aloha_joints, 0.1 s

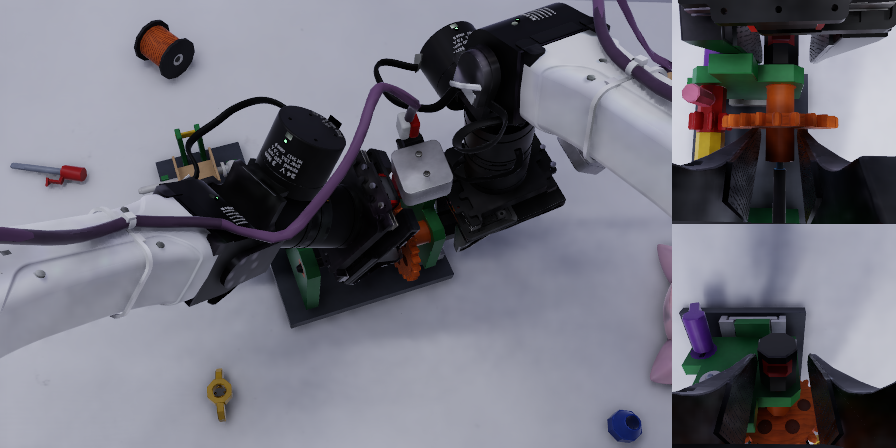R joints 25 113 91 -70 13 95, 334 -152 91, 6 -22 -97, -94 -33 1, 41. L joints -45 108 65 7 22 15, 314 -78 93, 27 -79 -54, -95 -32 0, 29. Camera 3 12 706, 47 -5 -88, -1 -100 5
[-0.781, 1.883, 1.136, 0.123, 0.386, 0.266, 0.33, 0.428, 1.972, 1.590, -1.228, 0.220, 1.666, 0.46]

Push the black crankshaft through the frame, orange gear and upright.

[-0.781, 1.883, 1.136, 0.123, 0.386, 0.266, 0.33, 0.427, 1.971, 1.572, -1.200, 0.245, 1.675, 0.46]
